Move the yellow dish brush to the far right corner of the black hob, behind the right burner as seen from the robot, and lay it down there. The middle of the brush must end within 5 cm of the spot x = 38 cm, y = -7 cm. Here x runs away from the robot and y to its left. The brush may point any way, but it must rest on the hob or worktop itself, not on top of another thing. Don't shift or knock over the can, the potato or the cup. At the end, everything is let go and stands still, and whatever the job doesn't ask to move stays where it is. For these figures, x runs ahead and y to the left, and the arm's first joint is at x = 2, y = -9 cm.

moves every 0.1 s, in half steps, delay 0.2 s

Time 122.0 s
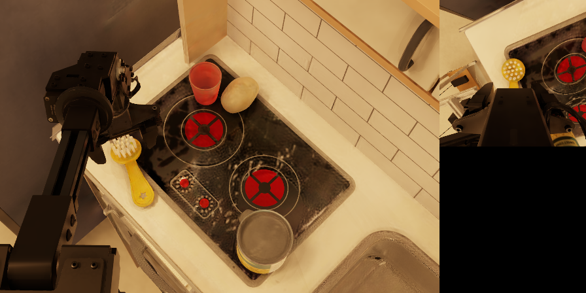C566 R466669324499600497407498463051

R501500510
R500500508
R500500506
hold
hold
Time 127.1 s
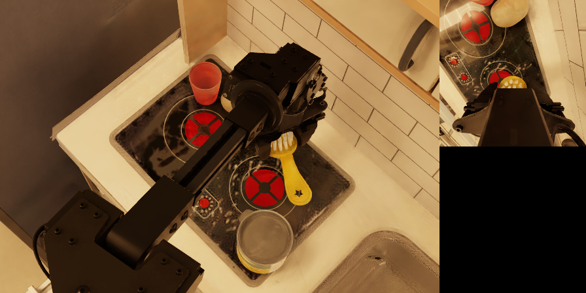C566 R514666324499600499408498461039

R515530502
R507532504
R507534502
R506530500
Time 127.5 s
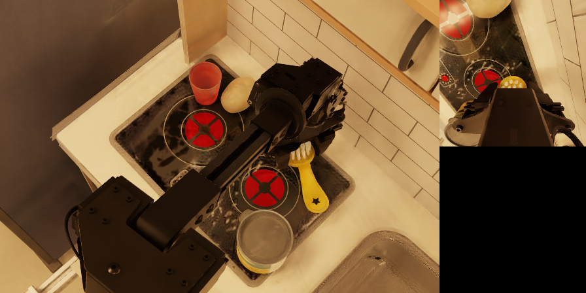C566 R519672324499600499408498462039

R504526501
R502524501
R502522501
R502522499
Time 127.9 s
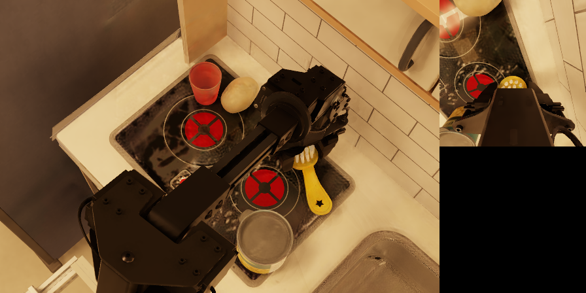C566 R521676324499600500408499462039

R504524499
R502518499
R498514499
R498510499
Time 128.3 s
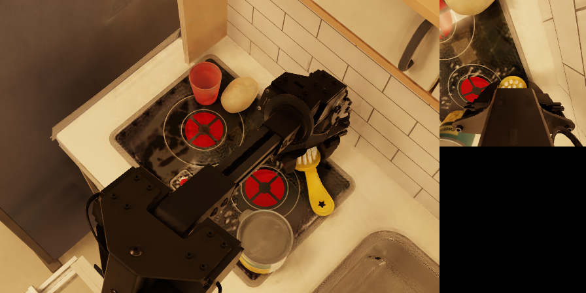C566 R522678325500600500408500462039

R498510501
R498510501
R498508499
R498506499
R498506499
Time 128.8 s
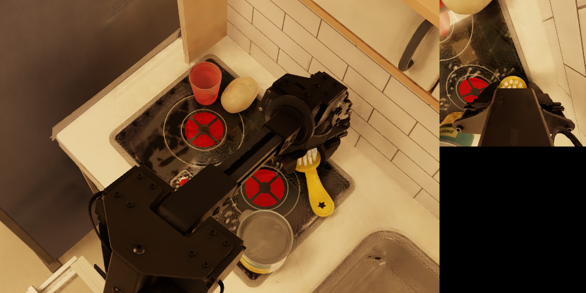C566 R522679325499600500407500462039

R498504501
R500502500500502500514
R498502499500500500513
R498502499500500500511
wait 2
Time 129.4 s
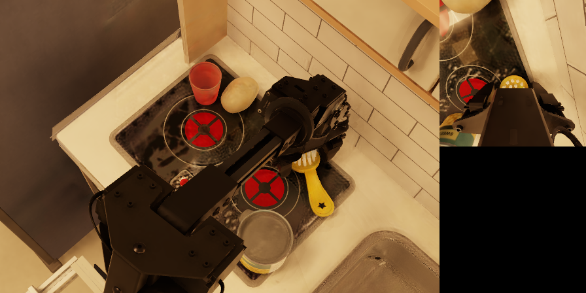C566 R522680324499600500407499462050

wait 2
R502474501
R502448501
R500418500
R503386503
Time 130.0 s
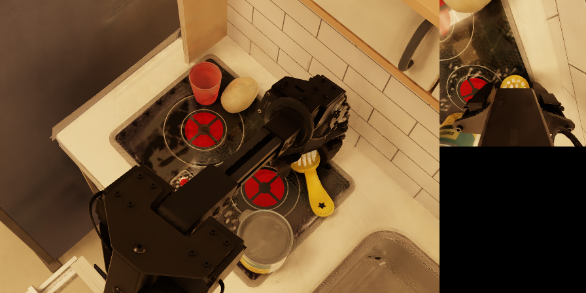C566 R521679324498600499407498462050

R504422505
R505466503
R502492499
R502496499
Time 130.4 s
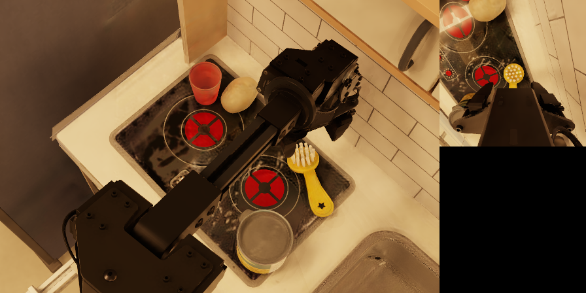C566 R521664325499600501408499462050

R502494499
R499496498
R502496499
hold
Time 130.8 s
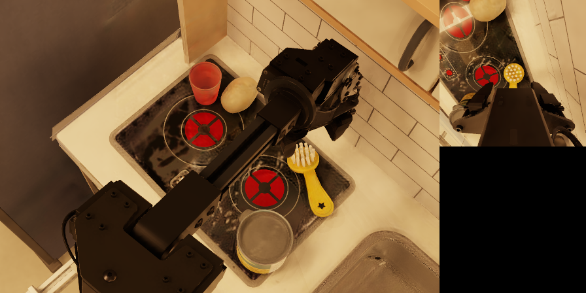C566 R521663324499600501408499462050

hold
hold
hold
hold
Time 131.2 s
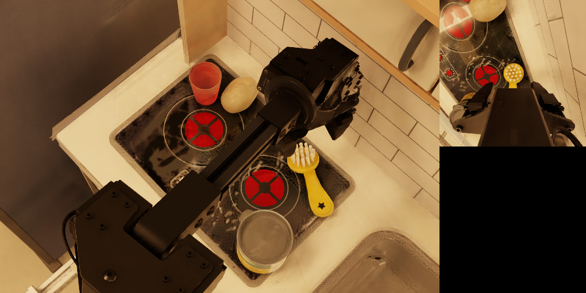C566 R521663325499600501408499462050

hold
hold
hold
hold
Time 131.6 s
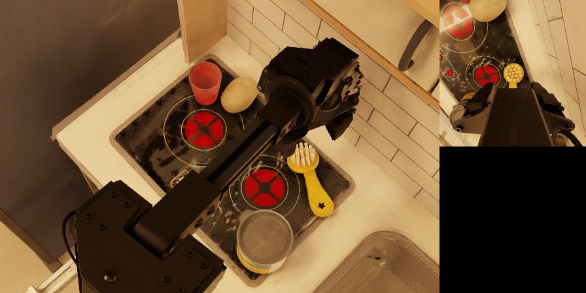C566 R521663325499600501408499462050

hold
hold
hold
hold
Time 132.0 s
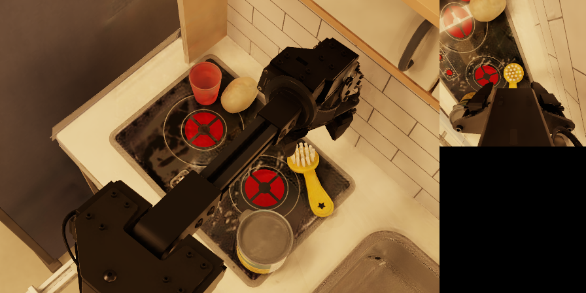C566 R521663324499600501408499462050

done
